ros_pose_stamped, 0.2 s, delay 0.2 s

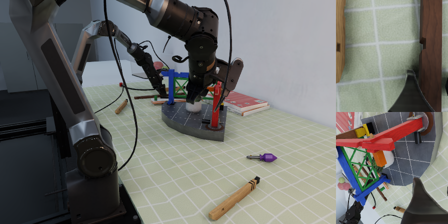R 302 -188 182, 43 59 -69, -64 -34 -69, 29. L 462 381 13, 47 -8 -88, -13 -99 1, 35. Camera -46 -676 337, 42 84 -34, 89 -45 0
right_pose: {position: {x: 0.3024, y: -0.1877, z: 0.1819}, orientation: {x: -0.816, y: 0.421, z: -0.059, w: 0.392}}
right_gripper: {position: 0.0294}
left_pose: {position: {x: 0.4616, y: 0.3810, z: 0.0130}, orientation: {x: 0.967, y: -0.063, z: 0.246, w: 0.023}}
left_gripper: {position: 0.0350}

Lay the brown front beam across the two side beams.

right_pose: {position: {x: 0.3024, y: -0.1877, z: 0.1819}, orientation: {x: -0.816, y: 0.421, z: -0.060, w: 0.392}}
right_gripper: {position: 0.0301}
left_pose: {position: {x: 0.4689, y: 0.3803, z: 0.0174}, orientation: {x: 0.964, y: -0.064, z: 0.256, w: 0.019}}
left_gripper: {position: 0.0342}
